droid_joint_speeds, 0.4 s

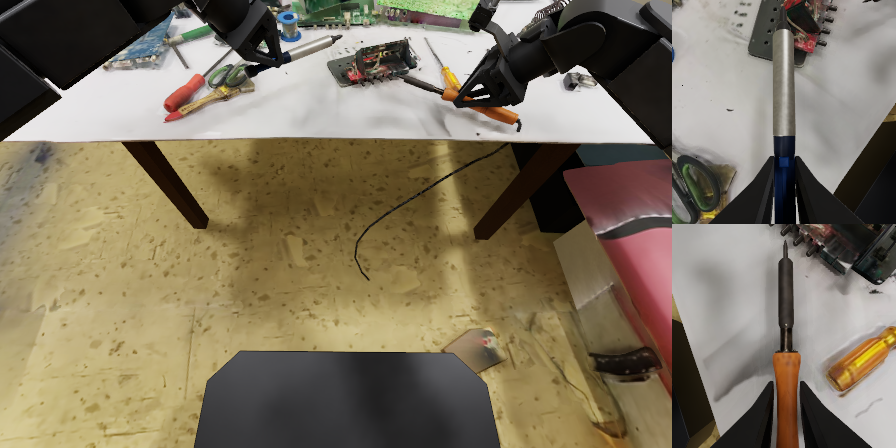R joints -55 38 48 -71 -64 44 62, 658 -188 32, 26 54 -80, 90 -43 1, 19. L joints 69 -35 -65 81 72 -11 -68, 675 126 89, 32 -41 -85, -79 -62 -1, 15. Torso joints 220. Base. Camera 215 24 365, 50 0 -87, 1 -100 0

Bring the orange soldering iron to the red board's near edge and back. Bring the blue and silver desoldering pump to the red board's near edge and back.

[0.00, 0.10, 0.00, 0.07, -0.05, 0.30, -0.04, 1.00, -0.09, -0.05, 0.05, 0.36, -0.16, 0.88, -0.08, 1.00, 0.000, 0.000, 0.000, 0.000]
